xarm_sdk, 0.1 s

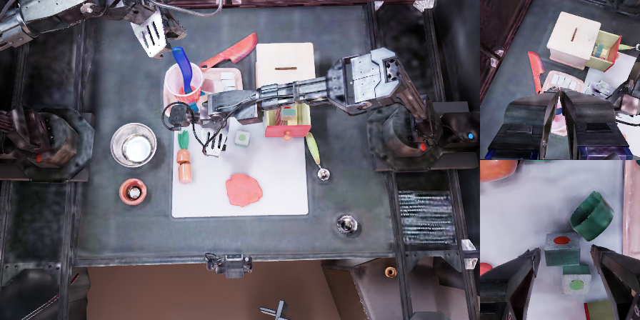R 4 32 47, 0 4 -100, 98 -18 -1, 51. L 135 93 347, 21 -59 -78, -94 -33 0, 0. Camera -307 -7 1070, 24 -1 -97, -3 -100 1
right.set_servo_cartesian([4.4, 32.2, 47.5, -179.5, -2.1, 79.7])
right.set_gripper_position(681)
left.set_servo_cartesian([134.6, 92.7, 346.9, -179.8, -38.5, -70.9])
left.set_gripper_position(0)

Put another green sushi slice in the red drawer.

right.set_servo_cartesian([3.3, 25.8, 29.6, -179.8, -0.6, 79.7])
right.set_gripper_position(497)
left.set_servo_cartesian([134.6, 92.7, 346.9, -179.7, -38.4, -70.9])
